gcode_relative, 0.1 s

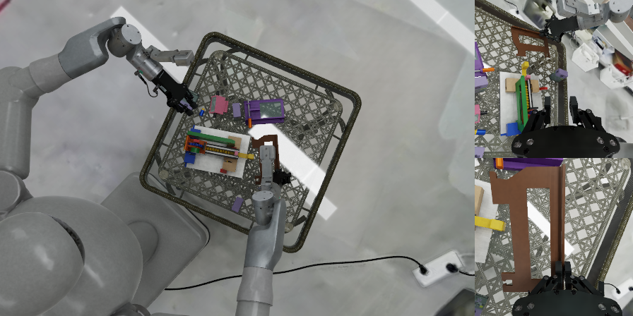R 573 -223 142, 50 15 -86, 70 -66 29, 3. L 504 95 314, 4 -88 -47, -76 -34 56, 26. Camera 414 -191 1491, 7 7 -99, 71 -70 0

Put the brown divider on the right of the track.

T1 G91 G1 X-2.0 Y5.9 Z4.1 A0.1 B-0.9 C1.1 S0.0
T2 G91 G1 X-0.4 Y-3.2 Z-1.7 A0.0 B0.0 C0.0 S26.0
